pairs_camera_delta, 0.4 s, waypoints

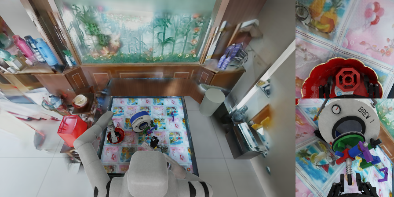R 45 348 1162, -22 -40 89, 62 -76 -19, 26. L -301 376 1262, 9 80 59, -91 30 -27, 69. Camera 1237, 1 -64 -77

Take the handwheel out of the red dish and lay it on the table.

R: position x=-2 y=-2 z=+6 rotation rx=-0.4 ry=+0.1 rz=+0.0 grip=-14 | L: position x=+2 y=+3 z=+2 rotation rx=+0.4 ry=+0.2 rz=-0.1 grip=-14
